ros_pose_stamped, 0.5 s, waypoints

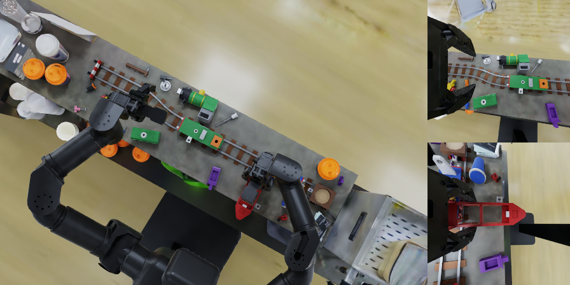R 422 -82 53, -25 -17 -95, -7 98 -16, 68. L 473 440 188, 25 -1 -97, -96 -14 -25, 82. Camera 389 102 1438, 6 4 -100, 52 -85 0
right_pose: {position: {x: 0.4220, y: -0.0816, z: 0.0530}, orientation: {x: 0.025, y: -0.988, z: 0.083, w: 0.127}}
right_gripper: {position: 0.0681}
left_pose: {position: {x: 0.4731, y: 0.4396, z: 0.1880}, orientation: {x: -0.749, y: 0.650, z: -0.099, w: 0.080}}
left_gripper: {position: 0.0822}

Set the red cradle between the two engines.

right_pose: {position: {x: 0.4226, y: -0.0829, z: 0.0441}, orientation: {x: 0.032, y: -0.991, z: 0.007, w: 0.129}}
right_gripper: {position: 0.0273}
left_pose: {position: {x: 0.4731, y: 0.4395, z: 0.1883}, orientation: {x: -0.749, y: 0.650, z: -0.099, w: 0.080}}
left_gripper: {position: 0.0819}
